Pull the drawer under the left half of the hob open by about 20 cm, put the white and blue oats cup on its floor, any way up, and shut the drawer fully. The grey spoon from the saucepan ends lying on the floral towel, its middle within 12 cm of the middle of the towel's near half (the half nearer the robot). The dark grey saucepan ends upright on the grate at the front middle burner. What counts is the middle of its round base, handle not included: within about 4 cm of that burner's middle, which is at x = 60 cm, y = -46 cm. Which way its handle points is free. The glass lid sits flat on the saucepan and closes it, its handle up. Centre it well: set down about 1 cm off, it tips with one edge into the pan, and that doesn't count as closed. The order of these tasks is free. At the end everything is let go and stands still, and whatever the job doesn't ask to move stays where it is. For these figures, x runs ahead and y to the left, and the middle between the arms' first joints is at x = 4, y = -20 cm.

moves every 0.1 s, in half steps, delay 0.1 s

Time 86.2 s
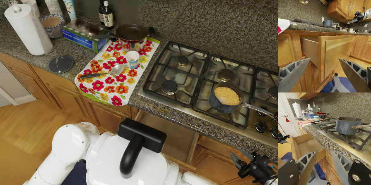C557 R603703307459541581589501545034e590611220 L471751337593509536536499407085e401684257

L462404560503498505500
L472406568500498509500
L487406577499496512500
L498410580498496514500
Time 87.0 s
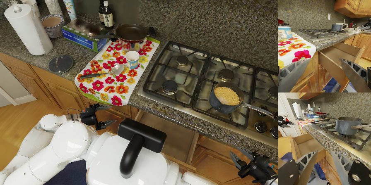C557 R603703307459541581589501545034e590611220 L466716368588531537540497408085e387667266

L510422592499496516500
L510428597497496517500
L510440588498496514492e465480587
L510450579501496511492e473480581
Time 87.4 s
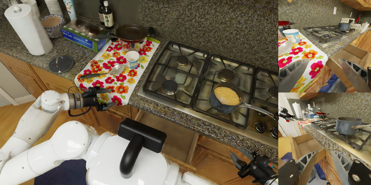C557 R603703307459541581589501545034e590611220 L466704385582542538543498410079e381664280

L509464571498496510500
L507472548501498506500
L507474549501498506493
L504474566497494508494
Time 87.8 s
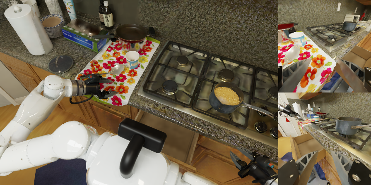C557 R603703307459541581589501545034e590611220 L467701396578549539546497411073e378661293

L507466578498494510500
L507476549501496506500
L510476550501496506492
L506478566497494508492
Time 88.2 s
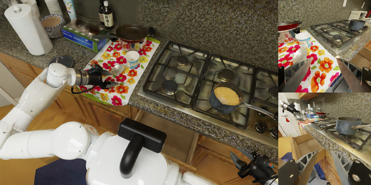C557 R603703307459541581589501545034e590611220 L467699407573556540549498413066e377658305

L510470579500494509500
L507480549500496504500
L509478549500498504492
L506478566495494509493
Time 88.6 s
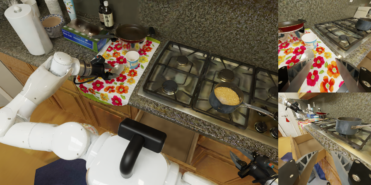C557 R603703307459541581589501545034e590611220 L467697416569560540552498414060e379655316

L509470577498494510500
L512476550500496504500
L509478549498496505492
L506478566497494508492
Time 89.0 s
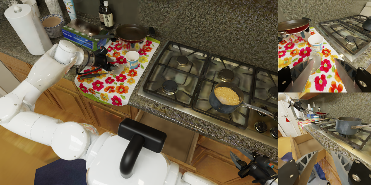C557 R603703307459541581589501545034e590611220 L468694429563567541556498417052e383649329

L512470578498494510500
L511478548501496506500
L522484547500498504500
L522492562495494509500
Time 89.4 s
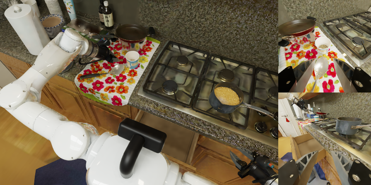C557 R603703307459541581589501545034e590611220 L469692441557571541559499419050e390644340

L531494567493494510500
L526492543498498505500e538490544
L526500532498498505495e534498535
L527502534497496503500
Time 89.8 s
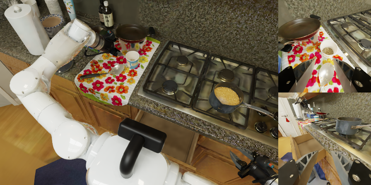C557 R603703307459541581589501545034e590611220 L473693450552576540561499421046e398641349

L531500534
L526498528499498503500
L521498521
L518498516
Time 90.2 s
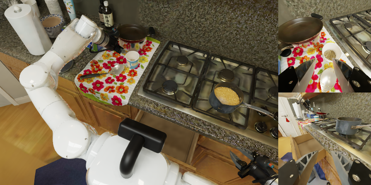C557 R603703307459541581589501545034e590611220 L477694454550578539562500422045e403640354

L511500515501498502500
L513498514e518482509
L515498513500498500500e520478510
L509496515499498503500
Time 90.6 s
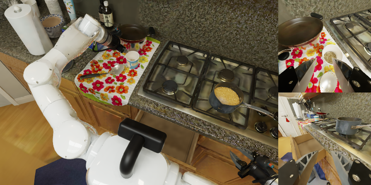C557 R603703307459541581589501545034e590611220 L479695456548579539563500423045e407638356

L512496516
L511494510
L506494504
L503494503
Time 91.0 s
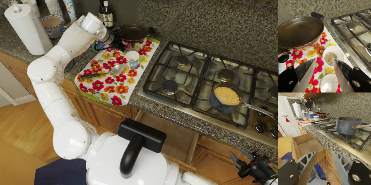C557 R603703307459541581589501545034e590611220 L480695458547579539563500423045e409636358

L503494503
L503494503
L503494503
L503494503
L503494503
L503494503
L503496501
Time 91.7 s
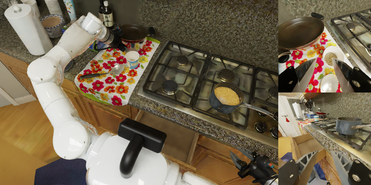C557 R603703307459541581589501545034e590611220 L480695458547579539563500423045e410637358

L501496502
L501496502
L501496502
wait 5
L503508503
L504518505
L508538507
L510550511
L514556511
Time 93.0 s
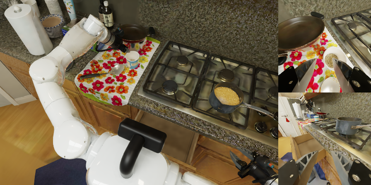C557 R603703307459541581589501545034e590611220 L482702460548579539563500423045e412638359

L515554513
L514540511
L510528507
L506516504500500500460
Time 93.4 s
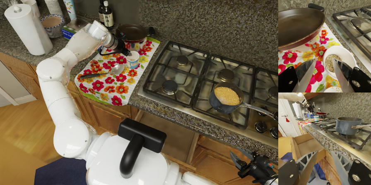C557 R603703307459541581589501545034e590611220 L484709462548579539563500423038e414641361

L500508500500500500460
L498502501500500500470
L498502501500500500490
L497504499
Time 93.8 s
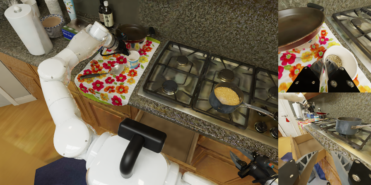C557 R603703307459541581589501545034e590611220 L485709463548578539563500422004e415641361

L497506499
L497506499
L497492497
L497478495
L500456491e497472495
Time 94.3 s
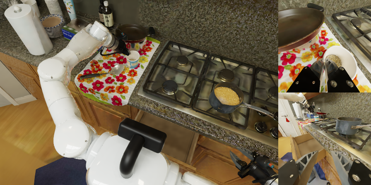C557 R603703307459541581589501545034e590611220 L485705462548579539563500423003e414639361

L502440490e497468493
L513440470
L526450451501504502498
L534470440500508500498
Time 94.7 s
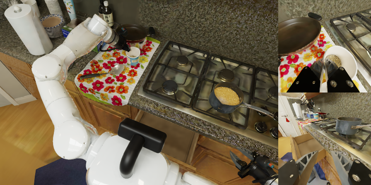C557 R603703307459541581589501545034e590611220 L488695456548579539562500422003e411636359

L533488438500508500498
L531500437500506500498
L531498439499506498498
L531500437499506498498e482492484
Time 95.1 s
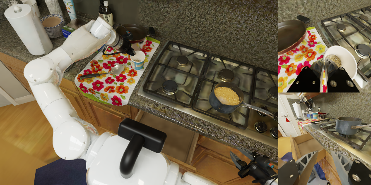C557 R603703307459541581589501545034e590611220 L496694442550579536558500419003e406635355

L531500439500506500498e484488485
L531502437499508503498
L531504437499508503498
L532500441500506500498
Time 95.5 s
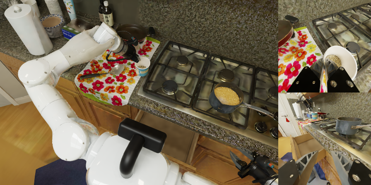C557 R603703307459541581589501545034e590611220 L502694431551579533554500416003e404634353

L533498438500506500498
L532500437500508500498
L533500438500508500498e494484492
L532500441500506500498e497480493
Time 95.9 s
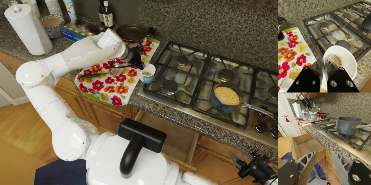C557 R603703307459541581589501545034e590611220 L510693418554579531550500414003e402634352

L532502437501506502498
L532504437500508500498
L533502438500508500498
L533498438500508500498
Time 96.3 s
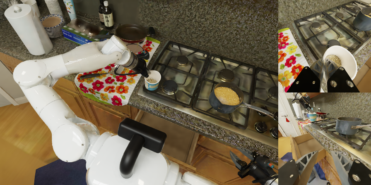C557 R603703307459541581589501545034e590611220 L516694406555579528547500412003e403631351

L537496437500508500498
L535498438501508502498e512474501
L537500437503508501498e516470501
L533504438501508502498
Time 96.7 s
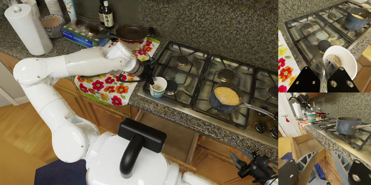C557 R603703307459541581589501545034e590611220 L525693391557578525541500409003e405628352

L530506436499508503498
L532504437501508502498
L532502437500508500498
L530506436500508500498
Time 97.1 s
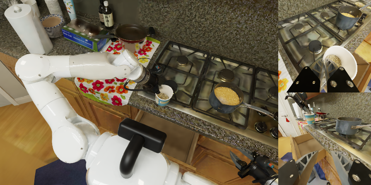C557 R603703307459541581589501545034e590611220 L531694379558579522537499407003e409624353

L529508434501508502498
L526508433501508502498
L524508434503508501498
L523512430501508502498
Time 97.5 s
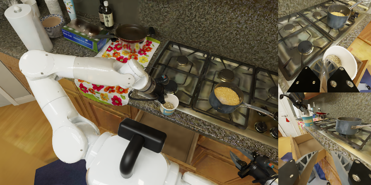C557 R603703307459541581589501545034e590611220 L537695365558579520533500406003e414620355

L521512431501508502498
L520514433500508500498
L519518432500508500498
L517522433501508502498
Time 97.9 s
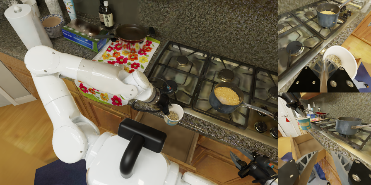C557 R603703307459541581589501545034e590611220 L541698352560578517529499404003e421618357

L512540440501508502498
L508554450501506502498
L500560458
L499536474
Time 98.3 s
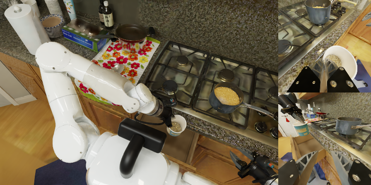C557 R603703307459541581589501545034e590611220 L543706344560578516526500403003e427617360

L495534485
L497536495
L491542491e509526514
L493532494e506524513
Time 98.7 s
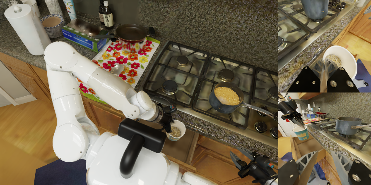C557 R603703307459541581589501545034e590611220 L543713342560579516525500403003e431620362

L495524494
L497518497
L496516495
L497516497
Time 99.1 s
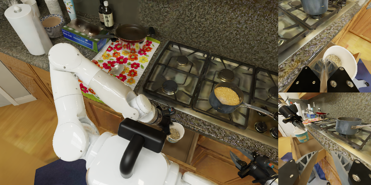C557 R603703307459541581589501545034e590611220 L543716341560579516526500403003e432623363

L496518495
L496518495
L497516497
L497510499
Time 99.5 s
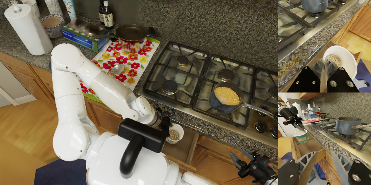C557 R603703307459541581589501545034e590611220 L542719341560579516525500403003e433624364

L497504499
hold
hold
L497514499
L496528500
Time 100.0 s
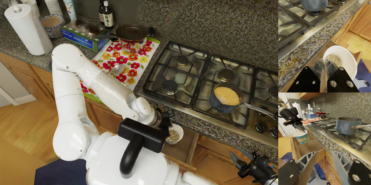C557 R603703307459541581589501545034e590611220 L542719341560578516526500403003e433625365

L488552499
L487568501
L485576500
L487576501
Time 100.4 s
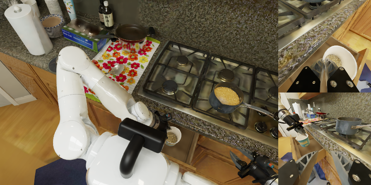C557 R603703307459541581589501545034e590611220 L541733341560578516526500403003e436633367

L489568501e508550512
L492570502e507552510
L494572505
L494564505
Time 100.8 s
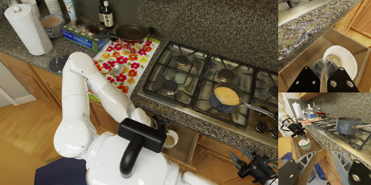C557 R603703307459541581589501545034e590611220 L540745342560578516526500403003e438640369

L494552501
L496544502
L497538499
L499524498
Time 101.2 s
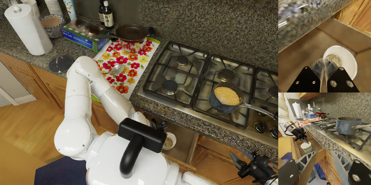C557 R603703307459541581589501545034e590611220 L539754343560579516526500403003e441646369

L499518498e497518499
L499518498e496518500
L498518501
L501512502
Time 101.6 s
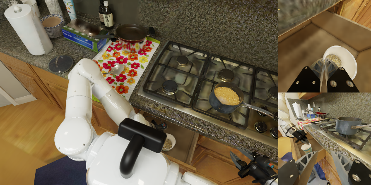C557 R603703307459541581589501545034e590611220 L539757343560579516526500403003e441649370

L499514498
L499516498
L499518498
L499512498
